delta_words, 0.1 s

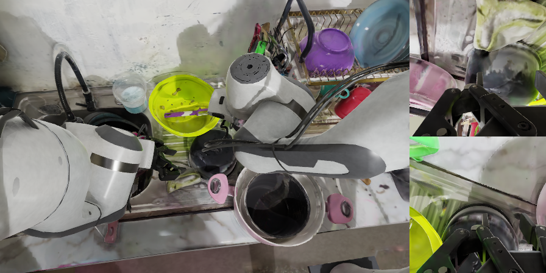R 161 682 345, 18 98 10, 46 0 -89, 44. L -36 731 283, 64 75 17, -44 18 88, 66. Camera 809, 5 89 45, 100 -6 0

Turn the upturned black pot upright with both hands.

R left 3 down 56 away 26 tipaway 1 cw 1 tipright 2 close 1 L right 19 down 49 away 11 tipnear 1 tipleft 1 open 1
